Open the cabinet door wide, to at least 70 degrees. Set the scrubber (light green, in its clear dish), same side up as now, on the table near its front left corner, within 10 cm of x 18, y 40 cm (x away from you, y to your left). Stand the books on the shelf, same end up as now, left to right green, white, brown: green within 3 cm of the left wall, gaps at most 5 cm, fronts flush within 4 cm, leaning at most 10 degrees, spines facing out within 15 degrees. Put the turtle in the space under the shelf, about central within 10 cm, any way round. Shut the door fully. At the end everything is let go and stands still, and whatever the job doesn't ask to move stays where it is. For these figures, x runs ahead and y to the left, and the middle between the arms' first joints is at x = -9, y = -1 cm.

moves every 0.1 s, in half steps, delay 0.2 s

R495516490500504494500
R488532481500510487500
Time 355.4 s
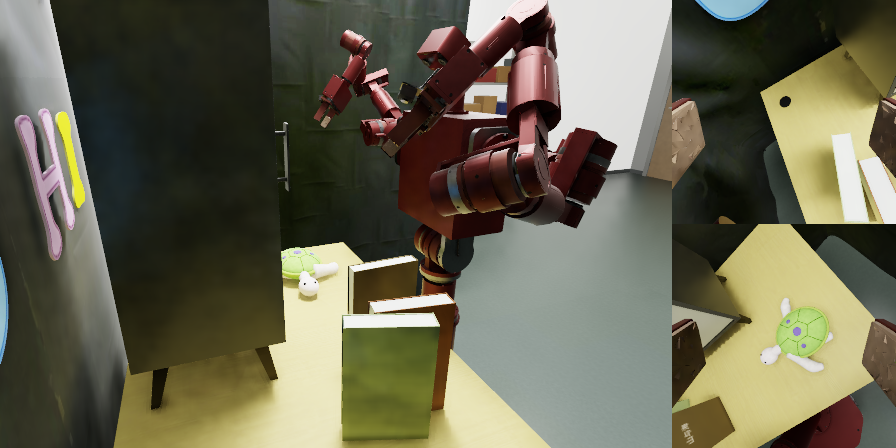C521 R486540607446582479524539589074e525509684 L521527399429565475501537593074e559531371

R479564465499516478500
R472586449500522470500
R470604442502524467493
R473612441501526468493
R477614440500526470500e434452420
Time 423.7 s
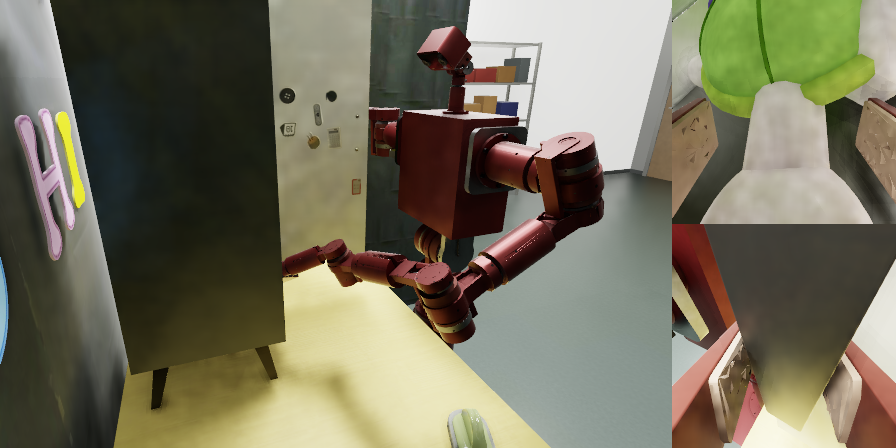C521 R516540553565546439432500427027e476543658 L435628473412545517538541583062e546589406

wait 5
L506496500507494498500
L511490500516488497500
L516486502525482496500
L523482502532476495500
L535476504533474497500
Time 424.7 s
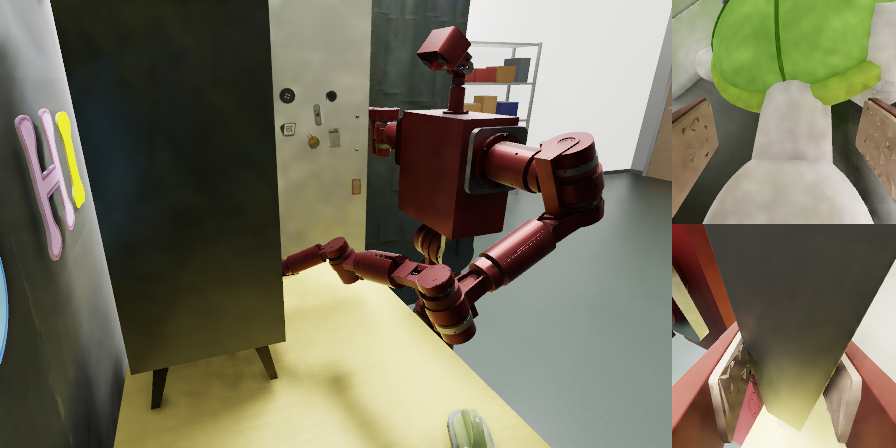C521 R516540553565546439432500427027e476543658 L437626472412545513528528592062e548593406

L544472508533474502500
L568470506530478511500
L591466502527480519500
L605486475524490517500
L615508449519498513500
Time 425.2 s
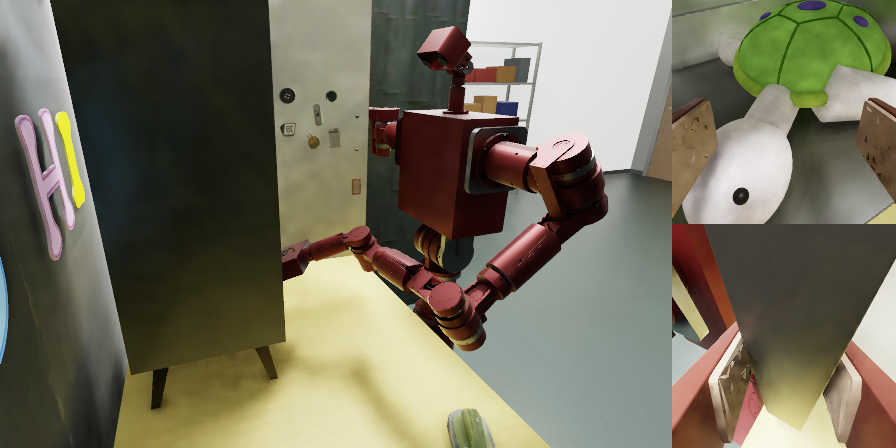C521 R516540553565546439432500427027e476543658 L452618474407535507508503600062e559603405

L609530425510504508500
L600540420502510505500
L591548410497514501500
L587550404494516498500
L579546408491516495500
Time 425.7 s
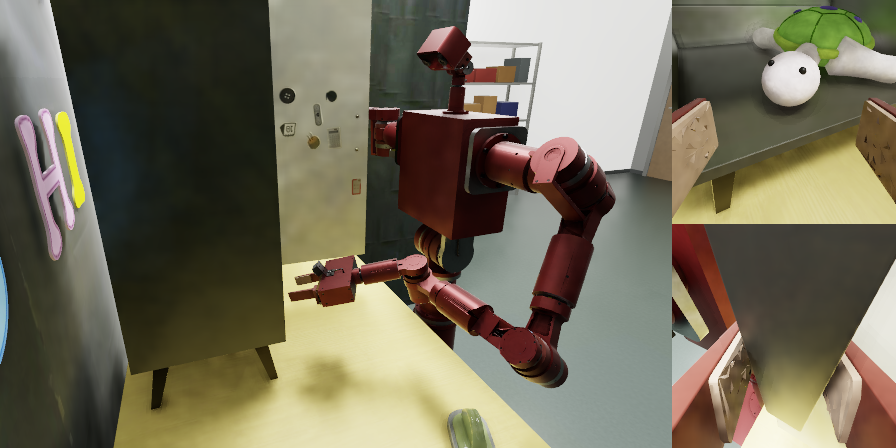C521 R516540553565546439432500427027e476543658 L482625453405528517516495599062e590609384

L573542412489516494500
L549528437493510495500
L533520457495506496500
L516508480
L505504493
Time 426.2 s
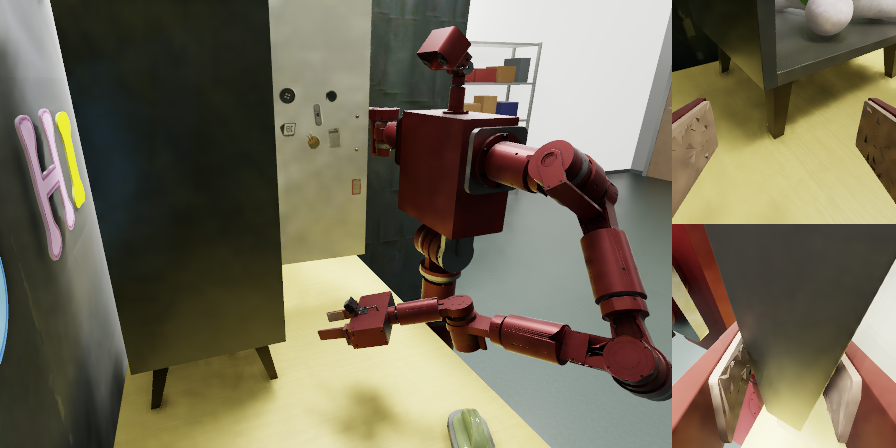C521 R516540553565546439432500427027e476543658 L495633437409532525526499597062e611601368

hold
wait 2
R506500483500508500490
R511500464500514500490
R518500434500526500490
R523500408500536500490
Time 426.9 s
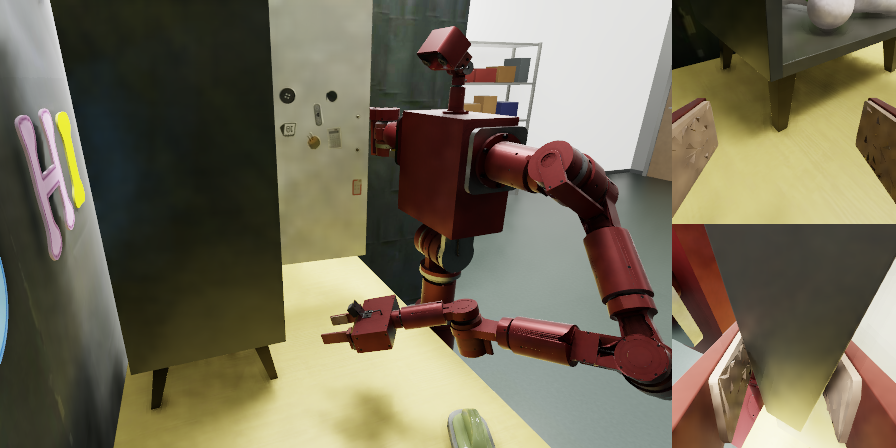C521 R517540549562545436428500430027e476540656 L496633436409533525526500597062e613599367

R518498394499542502490
R512498387499546502490
R503500388499544502490
R495500387497544501490
R486500386495544502490e537350424
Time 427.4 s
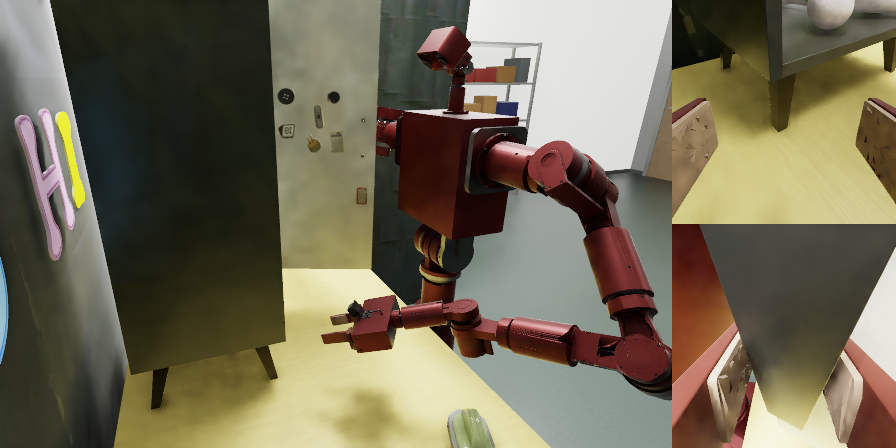C521 R521540518529545416405501468028e477521643 L496633436409533525526500597062e613599367

R479496388492544504490e570328415
R471498389492544504490
R460496387492546505490e574382368
R447500383492550505490e554426347
R440496380491552507490e540462338
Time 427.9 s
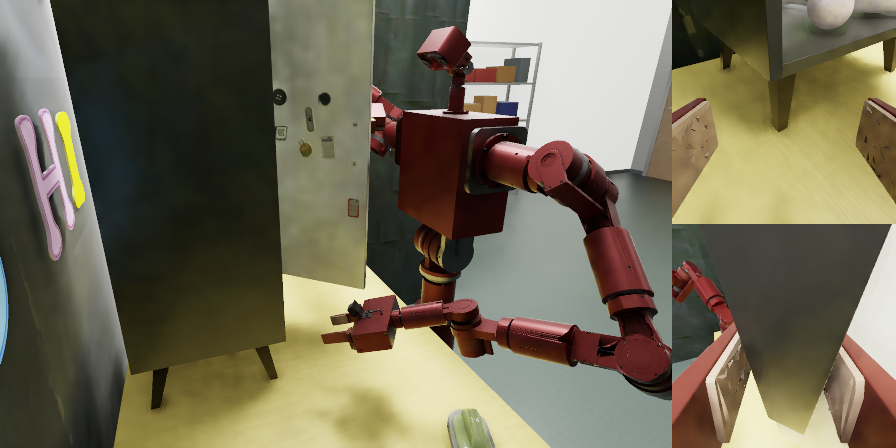C521 R513539490493540409400502509028e487493617 L496633436409533525526500597062e613599367

R437500394493548508490
R432502407493544506490
R424504417497544503490
R420506422502546501490
R418502434502544501490
